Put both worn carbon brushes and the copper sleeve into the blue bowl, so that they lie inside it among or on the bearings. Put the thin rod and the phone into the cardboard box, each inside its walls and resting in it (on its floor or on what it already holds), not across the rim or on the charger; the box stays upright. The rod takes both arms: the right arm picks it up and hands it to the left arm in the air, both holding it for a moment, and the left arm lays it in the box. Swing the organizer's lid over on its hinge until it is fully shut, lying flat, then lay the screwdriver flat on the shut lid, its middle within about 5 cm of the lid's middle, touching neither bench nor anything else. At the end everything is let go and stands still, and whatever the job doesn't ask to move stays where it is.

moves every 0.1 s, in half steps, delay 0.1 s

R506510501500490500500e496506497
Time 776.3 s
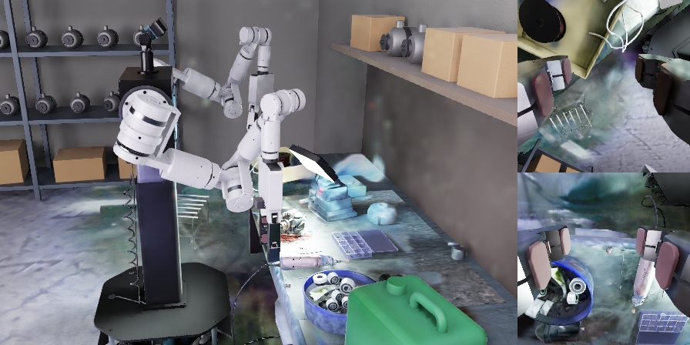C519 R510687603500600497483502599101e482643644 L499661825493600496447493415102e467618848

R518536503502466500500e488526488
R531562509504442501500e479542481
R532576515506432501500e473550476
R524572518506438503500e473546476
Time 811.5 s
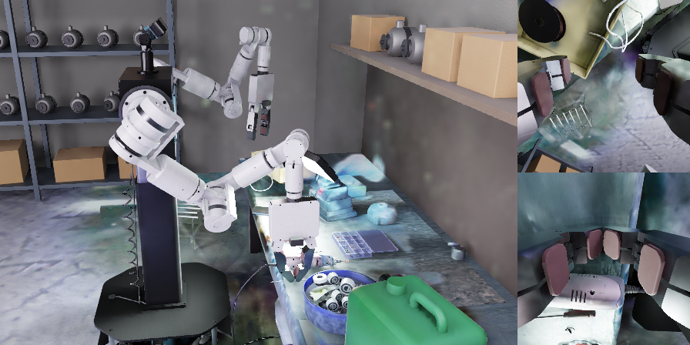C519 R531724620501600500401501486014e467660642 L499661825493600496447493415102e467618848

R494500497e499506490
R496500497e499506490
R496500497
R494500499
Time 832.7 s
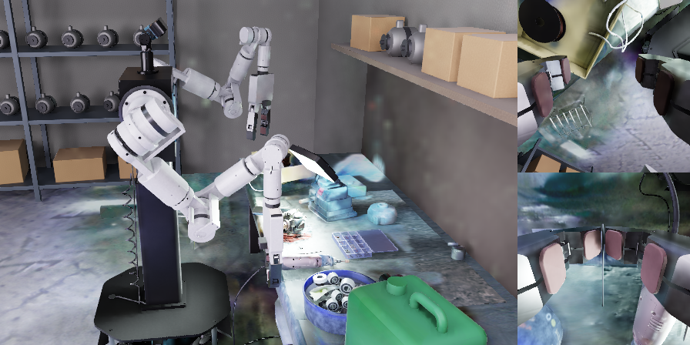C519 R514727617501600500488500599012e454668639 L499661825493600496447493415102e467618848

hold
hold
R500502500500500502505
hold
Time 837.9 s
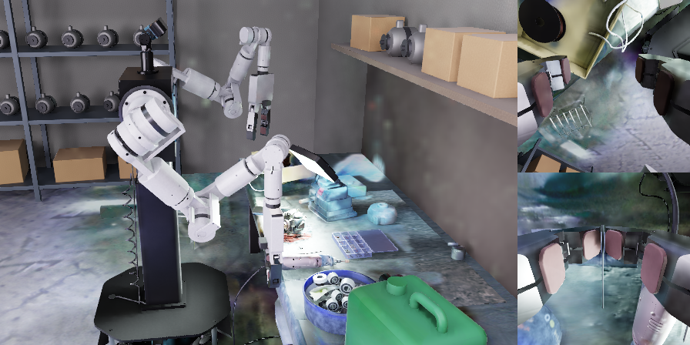C519 R514728617501600500488500599012e455668640 L499661825493600496447493415102e467618848

hold
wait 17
R500496500
R500494500
R500494500
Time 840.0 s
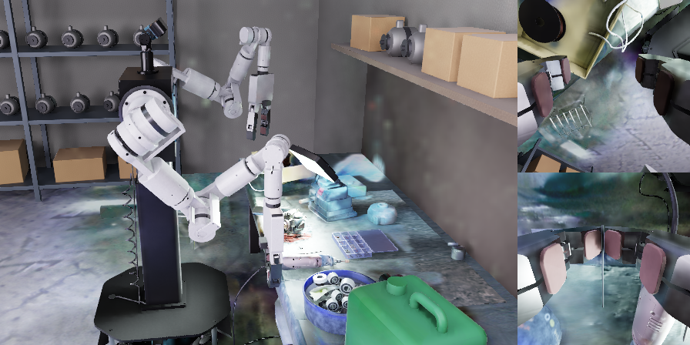C519 R514727617501600500488500599013e455668640 L499661825493600496447493415102e467618848

R500492500
R500496500
hold
hold
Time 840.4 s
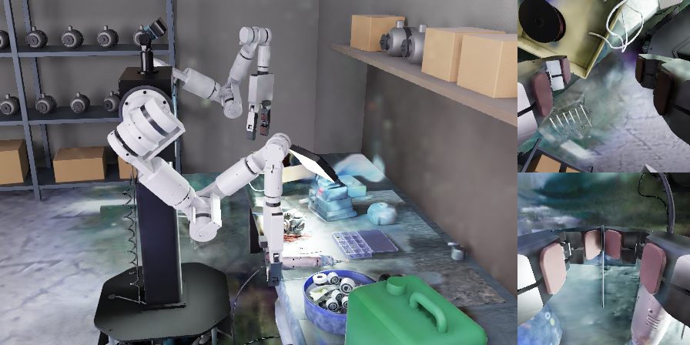C519 R513726617500600500488500599013e457667640 L499661825493600496447493415102e467618848

hold
R500484498
R500472500
R504448501
R502430500
R506422499
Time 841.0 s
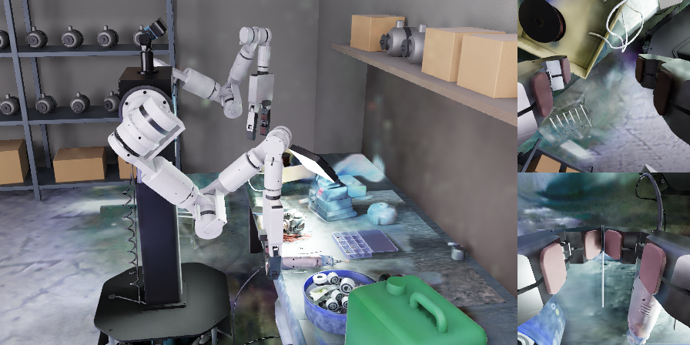C519 R513717617499600500488500599013e462664640 L499661825493600496447493415102e467618848

R506422499
R506454499
R504488501
hold
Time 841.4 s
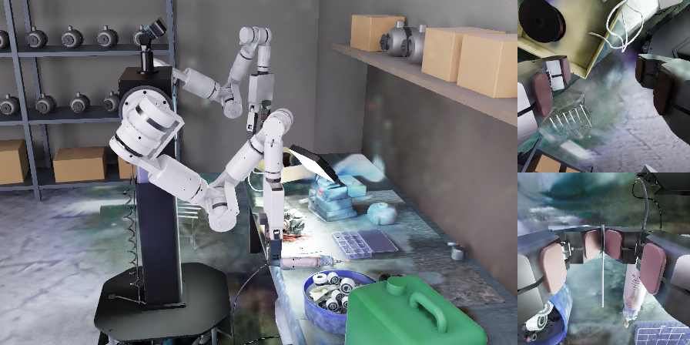C519 R513707617500600500488500599013e470657640 L499661825493600496447493415102e467618848

hold
R522488542514488500500e521476511
R564454641542460502500e560422535
R585410719563438501500e579378552
R561404689553446498500e560392543
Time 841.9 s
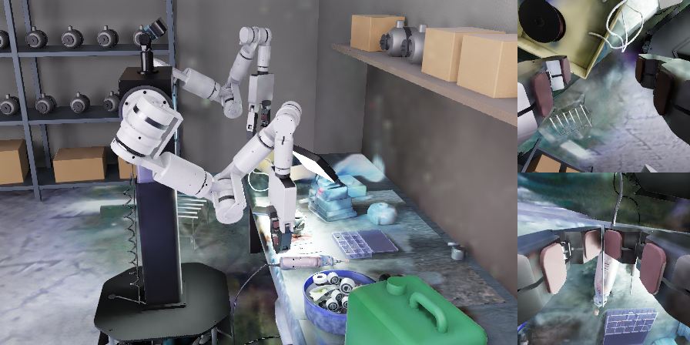C519 R524697642496597526463475589013e476649644 L499661825493600496447493415102e467618848

R524448586523476497500e523450520
R504488517504496499500
hold
hold
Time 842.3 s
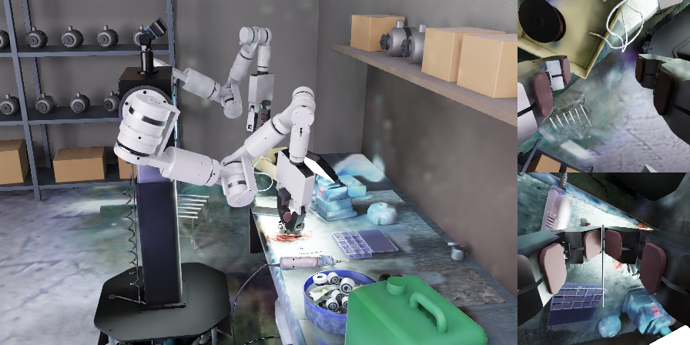C519 R527691653494594535453467582013e482639648 L499661825493600496447493415102e467618848

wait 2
L509504483e505502493
L532516434501494496500e517506470
L555530371499488492500e531510440
L568540314497488490500e539512413
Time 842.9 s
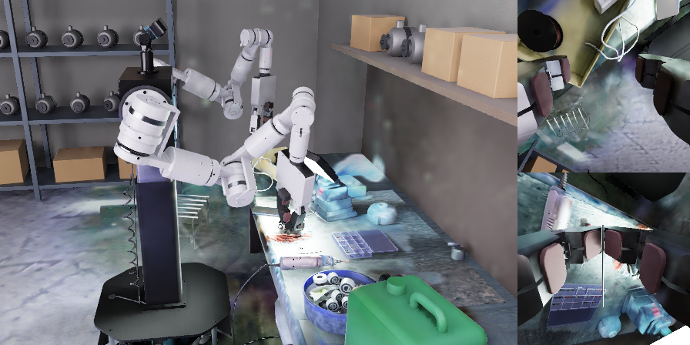C519 R527691653494594535453466582013e482639648 L506664811496600496452495412102e470619841

L565542275496490485500e542510395
L551536251492492483500e539508384
L529528246488494484500e531504383
L509518273488496484500e521500396
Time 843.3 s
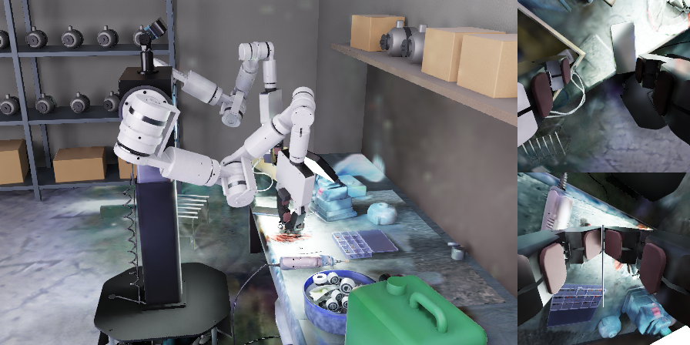C519 R527691653494594535453466582013e482639648 L518671761509599490460495409102e477620821

L496510320490498488500e512498417
L490504387493500493500e506498446
L492500456e501500478
L497500492
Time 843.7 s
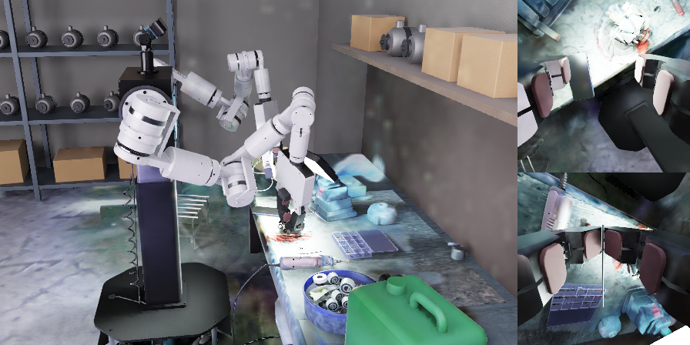C519 R527691653494594535453466582013e482639648 L518673734515598485460492409102e480621807

hold
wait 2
L504506488498496500500e498506498
L515518454488486500500e494522489
L527532413478472501500e487542480
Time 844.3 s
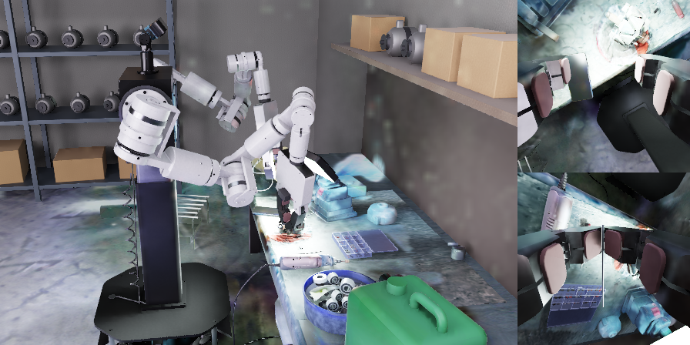C519 R527691653494594535453466582013e482639648 L519674730517597482465489407102e479624806

L536542380469462502500e480558471
L542544354462456500500e471572465
L543538345457454502500e463578460
L541528342455454504500e458578457
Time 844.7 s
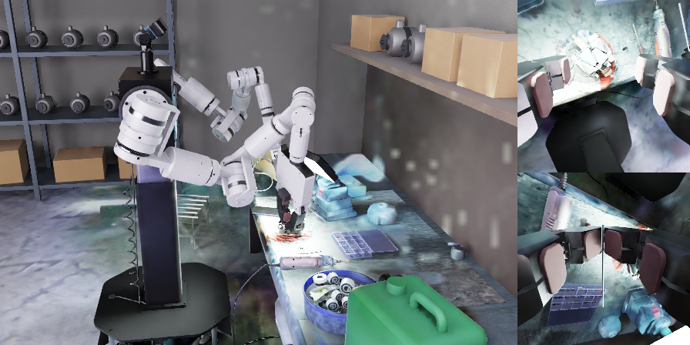C519 R527691653494594535453466582013e482639648 L530682701526589463496462407102e473636799

L536516350453458505500e453574459
L528502365455464505500e453566461
L521494388463470505500e459552464
L511492415471480504500e468538471
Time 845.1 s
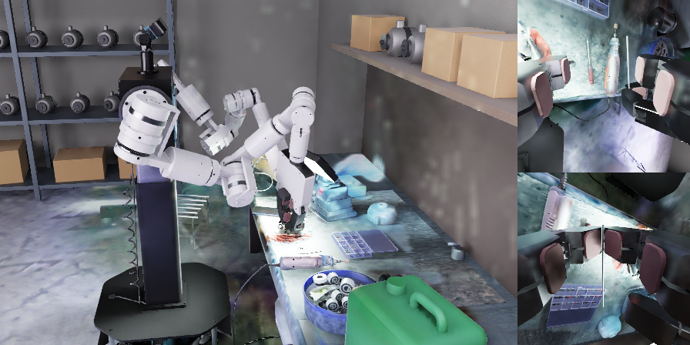C519 R527691653494594535453466582013e482639648 L538682672537575445522435427102e465649792

L503494450484490502500e478522483
L498500484494496501500e493508493
hold
hold
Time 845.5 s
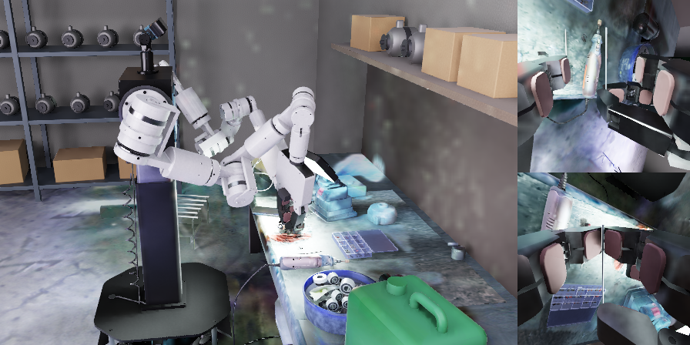C519 R527691653494594535453466582013e482639648 L538682666539571441526430433102e462653789

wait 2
L511514483500502498500e503496492
L527540455503504496500e505490481
L529548456e503490476
L513522478e502494486
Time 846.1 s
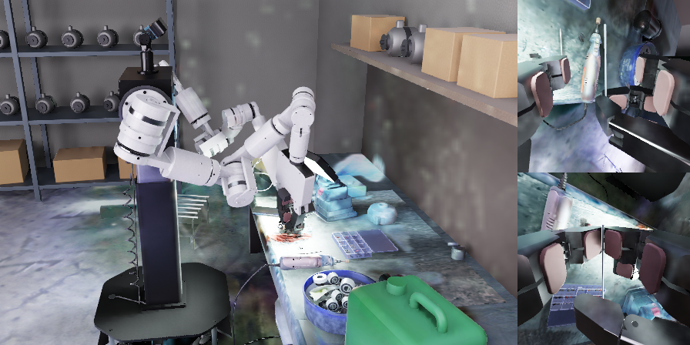C519 R527691653494594535453466582013e482639648 L542689660539571441525431432102e462652787

L503504494
hold
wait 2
L500498498500500500460
L501496496500498502460
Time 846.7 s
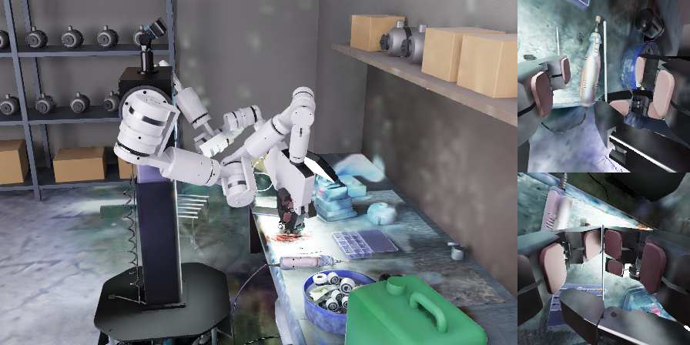C519 R527691653494594535453466582013e482639648 L542689659539571441525430432056e462652786

L501498496498498502460
L500498498498500500460
L500500500500500500489
L500502500500500500493
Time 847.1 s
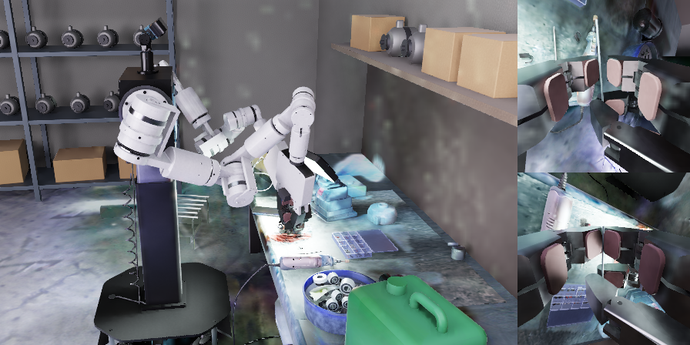C519 R527691653494594535453466582012e482639648 L542688658539571441525430433013e462651785

L502500500500500500505
L500500500e496504489
Le494504489
L498502498
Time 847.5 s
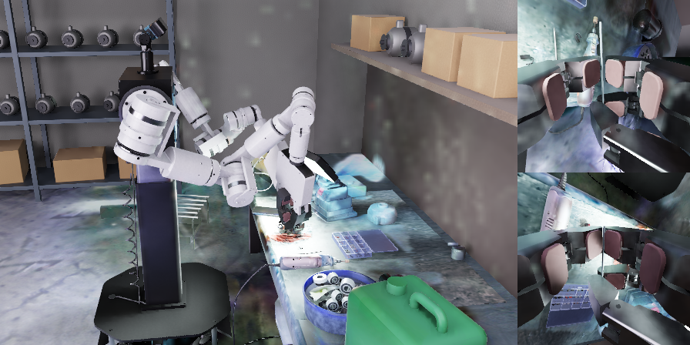C519 R527691653494594535453466582013e482639648 L542688658539570441525430433014e462652785

hold
hold
hold
hold
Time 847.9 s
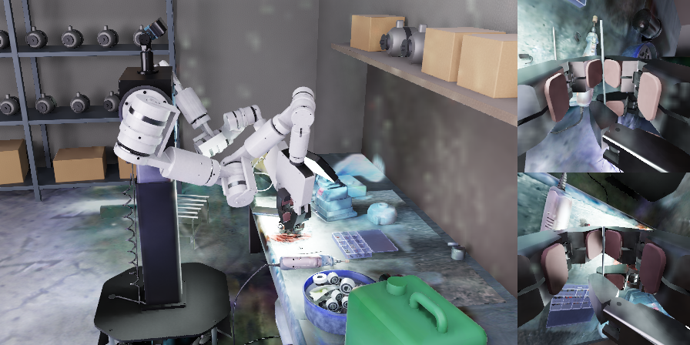C519 R527691653494594535453466582013e482639648 L542688658539570441525430433013e461652785

hold
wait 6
R500500500500500500513
R500500500500500500513
hold
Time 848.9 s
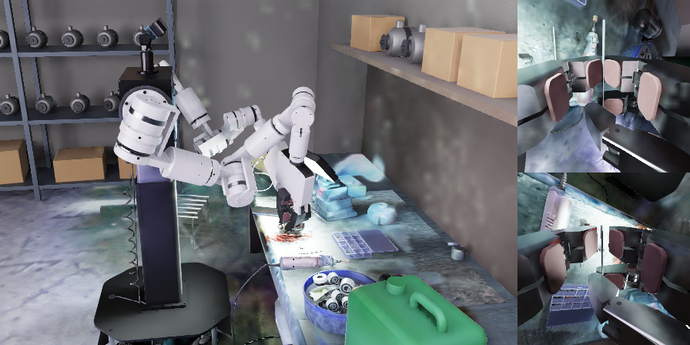C519 R527691653494594535453466582026e482638649 L542688658539570441525430433013e461652784

Re497482518
R492480489e506474515
R483460481
R484456469
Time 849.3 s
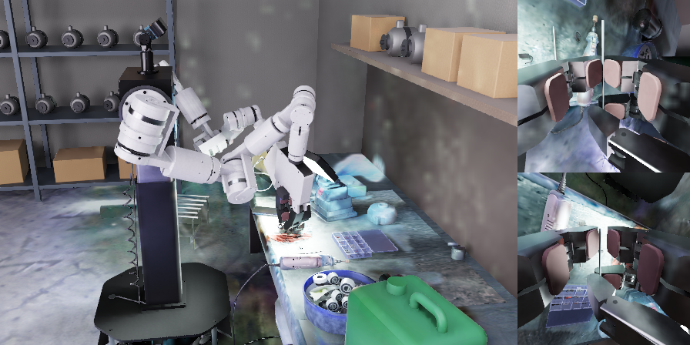C519 R525687652493593535453466581025e483636650 L542688658539570441525430433013e461652784

R493476481e512478504 Le502498498
R501494492e500480516 Le502498498
Re495482518 Le500498498
Re496482516 Le500498498
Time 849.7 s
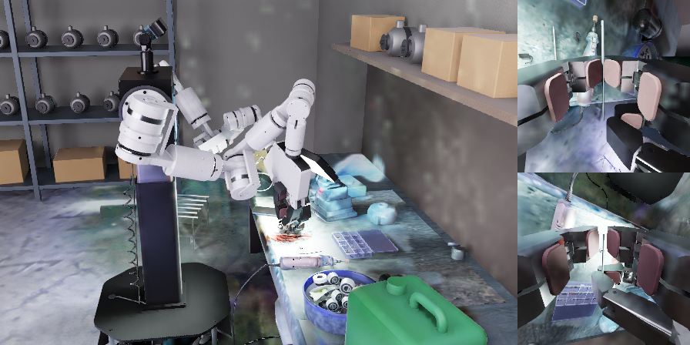C519 R524684649494594535453466582023e485632650 L542688658539570441525430433013e461652784

R492482489
R490482488
R499494494
hold
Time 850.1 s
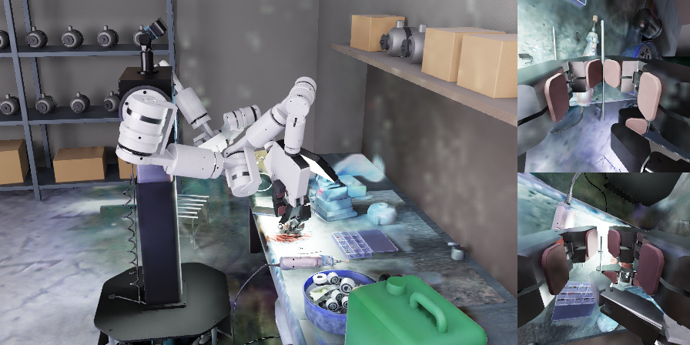C519 R522682648493593535453466581022e485630651 L542688658539570441525430433013e461652784

hold
hold
hold
hold
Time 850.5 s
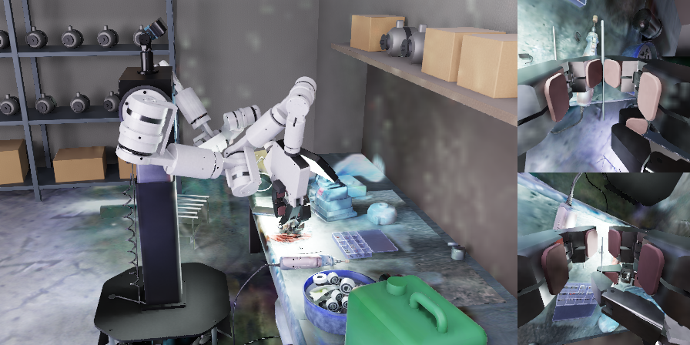C519 R522682648493594535453466582024e485630651 L542688658539570441525430433013e461652784

hold
hold
hold
hold
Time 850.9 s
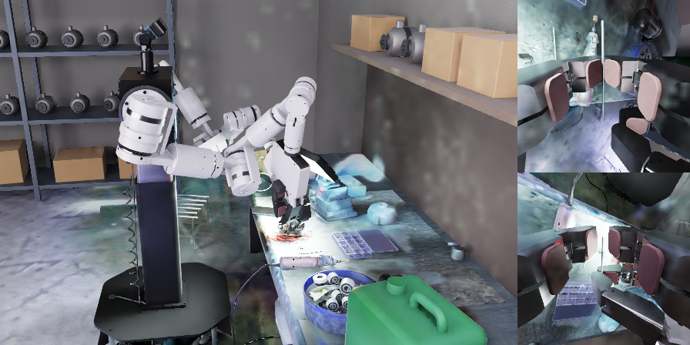C519 R522682647493594535453466582025e485630651 L542688658539570441525430433013e461652784

hold
hold
hold
hold
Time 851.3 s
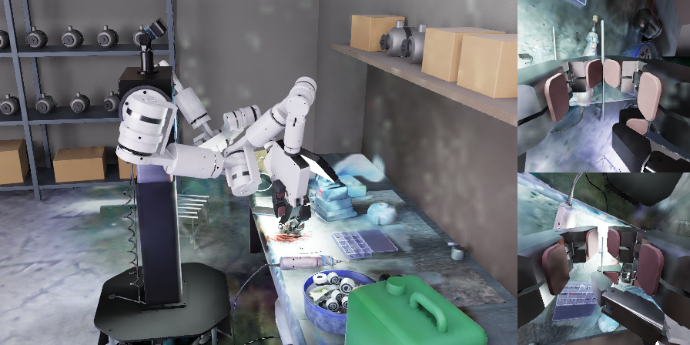C519 R522682647493594535453466582025e485630651 L542688658539570441525430433013e461652784

hold
hold
hold
hold
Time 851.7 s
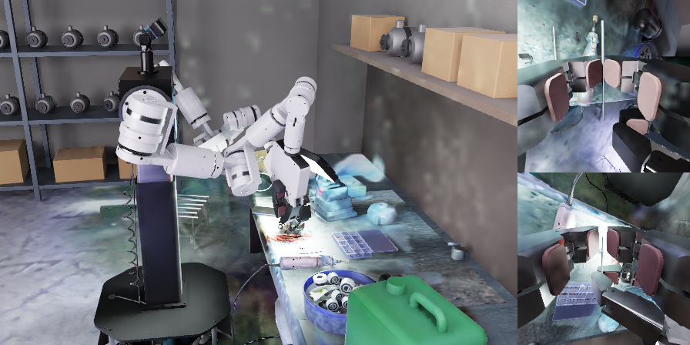C519 R522682647493594535453466582024e485630651 L542688658539570441525430433013e461652784

hold
hold
hold
hold
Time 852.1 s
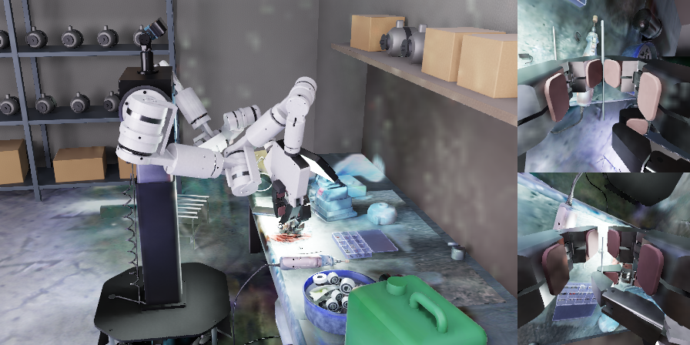C519 R522682647493594535453466582023e485630651 L542688658539570441525430433013e461652784

hold
hold
hold
hold
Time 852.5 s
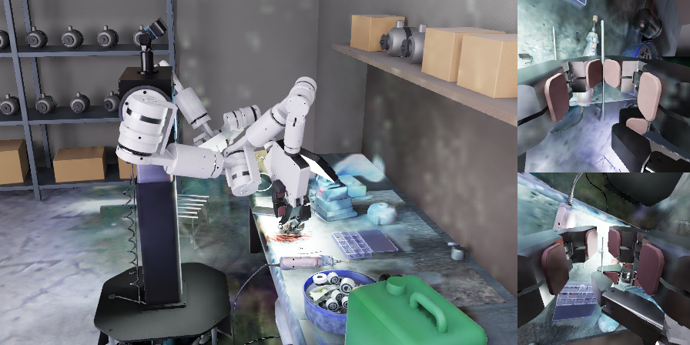C519 R522682647493594535453466582023e485630651 L542688658539570441525430433013e461652784

hold
hold
hold
hold
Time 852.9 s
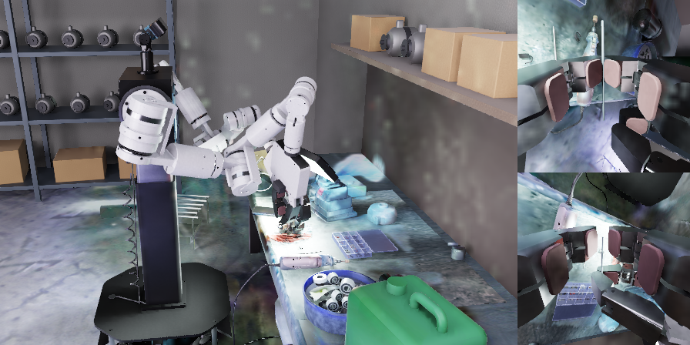C519 R522682647493594535453466582024e485630651 L542688658539570441525430433013e461652784

hold
hold
hold
hold
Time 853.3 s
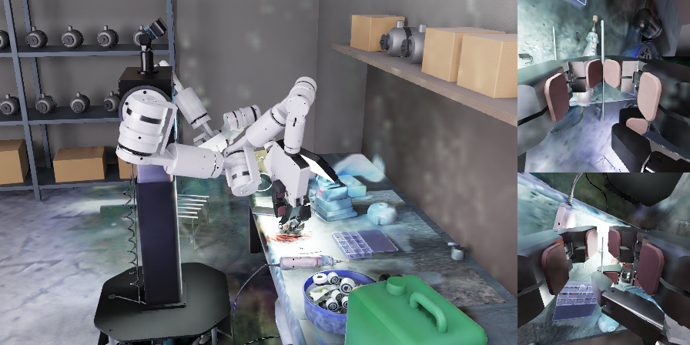C519 R522682647493594535453466582025e485630651 L542688658539570441525430433013e461652784

hold
hold
hold
hold
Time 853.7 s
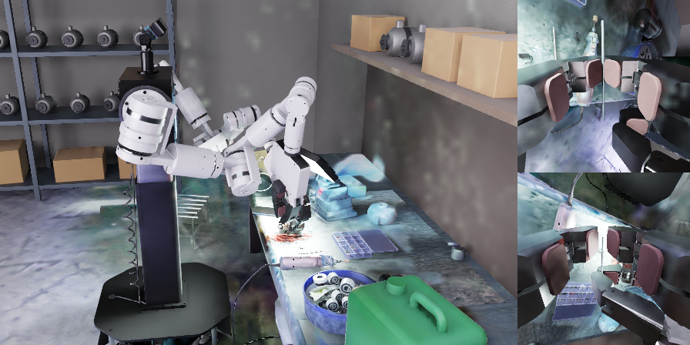C519 R522682647493594535453466582025e485630651 L542688658539570441525430433013e461652784

hold
hold
hold
hold
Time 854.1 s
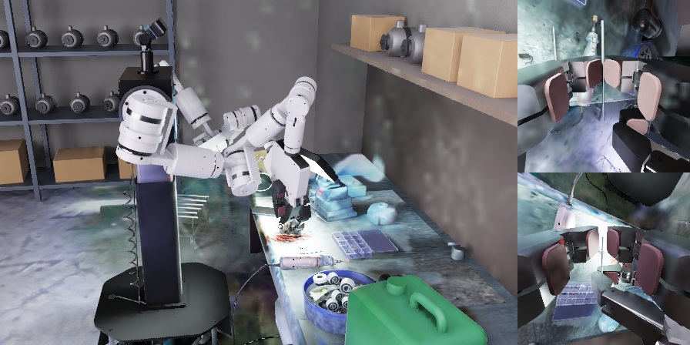C519 R522682647493594535453466582023e485630651 L542688658539570441525430433013e461652784

hold
hold
hold
hold
